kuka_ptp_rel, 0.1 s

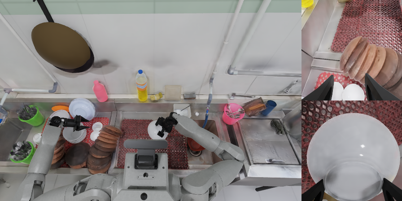R joints -44 -51 56 121 22 5 80, 466 -84 474, 10 33 -94, 41 84 34, 79. L joints -29 69 30 -101 35 1 79, 447 453 557, 21 -79 -58, -98 -15 -16, 45. Camera -94 -37 1651, 57 3 -82, 2 -100 -2

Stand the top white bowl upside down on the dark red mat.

R: PTP_REL {A1 -0.39, A2 -0.03, A3 0.74, A4 -0.18, A5 0.24, A6 -0.80, A7 1.96}
R: GRIP(38.5)
L: PTP_REL {A1 -0.95, A2 -0.37, A3 1.38, A4 0.25, A5 -2.66, A6 -0.74, A7 0.11}
L: GRIP(45.8)
